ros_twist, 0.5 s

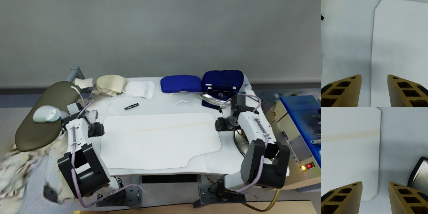R 303 -288 94, 25 4 -97, 5 -100 -3, 35. L 285 372 108, 29 1 -96, 14 -99 3, 35. Camera -100 45 887, 56 -1 -83, -2 -100 -1

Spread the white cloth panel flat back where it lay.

right_twist: {linear: {x: -0.003, y: 0.002, z: 0.010}, angular: {x: 0.00, y: 0.02, z: 0.00}}
right_gripper: {position: 0.036}
left_twist: {linear: {x: -0.002, y: 0.000, z: 0.011}, angular: {x: -0.01, y: 0.01, z: 0.01}}
left_gripper: {position: 0.035}
